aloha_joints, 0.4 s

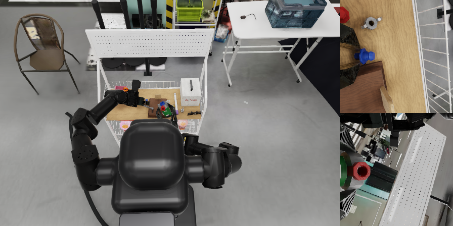R joints -22 -36 75 -89 1 -18 -59, 483 -45 183, 89 31 33, 15 -89 42, 60. L joints -56 27 -66 -67 95 48 28, 596 83 34, 42 -28 -86, -26 -95 19, 19. Camera -196 -49 1268, 50 -3 -87, -3 -100 2
[-0.980, 0.471, -1.161, -1.176, 1.661, 0.843, 0.496, 0.20, -0.376, -0.625, 1.312, -1.558, 0.010, -0.320, -1.032, 0.64]

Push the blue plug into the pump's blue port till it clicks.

[-0.984, 0.453, -1.170, -1.143, 1.644, 0.836, 0.476, 0.20, -0.376, -0.625, 1.312, -1.558, 0.010, -0.320, -1.032, 0.20]
